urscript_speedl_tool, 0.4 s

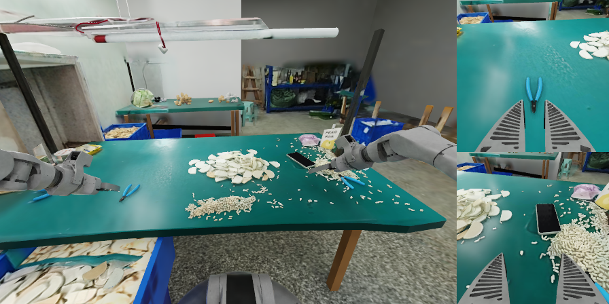R 423 454 749, -24 66 71, 95 0 32, 106. L -477 434 601, 6 69 72, 100 0 -8, 39. Base. Camera 520, -1 43 90, 100 3 0

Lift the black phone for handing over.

speedl(in_tool([0.000, 0.000, 0.000, 0.00, 0.00, 0.00]), a=5) # right
rq_move(25) # right
speedl(in_tool([0.000, 0.000, 0.000, 0.00, 0.00, 0.00]), a=5) # left
rq_move(169) # left
set_base([0.036, 0.000, -0.001])
